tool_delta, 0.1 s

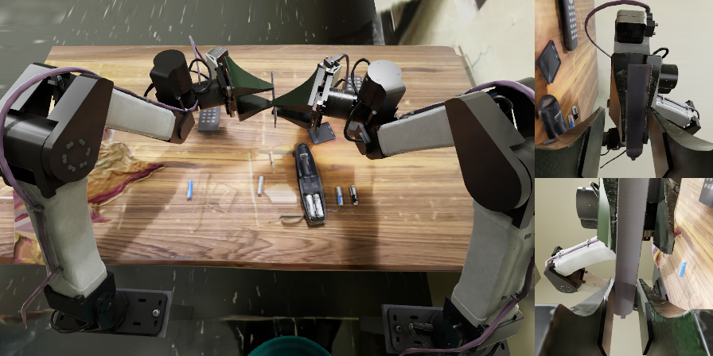R 12 445 379, -96 -1 28, -1 100 1, 22. L -13 459 420, 96 4 29, 2 -100 5, 44. Camera 594, -2 90 44, 100 2 0

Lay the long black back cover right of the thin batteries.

R506505476496501501478 L505502481501500500499
